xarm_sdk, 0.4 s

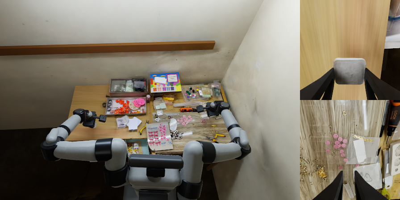R 484 -389 69, 3 1 -100, 99 11 3, 16. L 361 420 73, -1 0 -100, -100 -2 1, 41. Camera -156 19 1202, 55 1 -84, 5 -100 1
right.set_servo_cartesian([483.7, -388.8, 68.8, 178.2, -0.3, 96.2])
right.set_gripper_position(148)
left.set_servo_cartesian([361.3, 420.5, 72.8, 179.4, 0.1, -89.1])
left.set_gripper_position(387)

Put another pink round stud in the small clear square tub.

right.set_servo_cartesian([471.9, -420.8, 32.6, 180.0, 0.0, 95.8])
right.set_gripper_position(144)
left.set_servo_cartesian([361.4, 420.3, 72.8, 179.4, 0.1, -89.1])
left.set_gripper_position(330)
